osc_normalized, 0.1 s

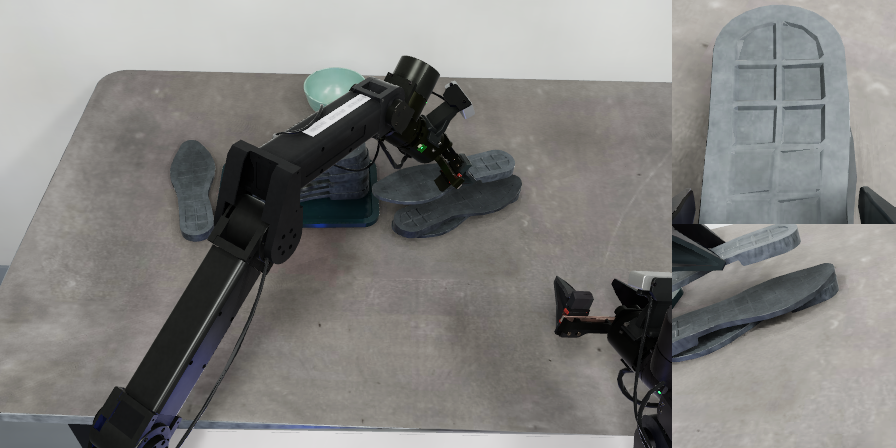R 235 -255 116, 93 26 -26, 19 -94 -29, 88. L 491 -119 90, 23 -66 -71, -94 -33 1, 57. Camera -318 63 822, 68 1 -73, 2 -100 0

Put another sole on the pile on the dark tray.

[0.000, 0.000, 0.000, 0.000, 0.000, 0.000, -1.00, -0.013, 0.028, 0.052, 0.003, 0.004, -0.007, 0.61]
